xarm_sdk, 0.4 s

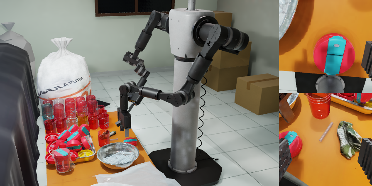R 396 -108 192, 66 32 -68, 43 -90 -1, 62. L 458 57 110, 0 0 -100, 3 -100 0, 80. Camera 954 1676 987, -33 -88 -34, -94 35 0
right.set_servo_cartesian([396.0, -108.5, 192.3, -179.3, -47.2, 24.7])
right.set_gripper_position(656)
left.set_servo_cartesian([458.0, 57.2, 110.3, 179.7, -0.2, 2.0])
left.set_gripper_position(850)

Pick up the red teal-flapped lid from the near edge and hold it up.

right.set_gripper_position(642)
left.set_servo_cartesian([444.1, 36.2, 64.9, 179.9, 0.3, 3.1])
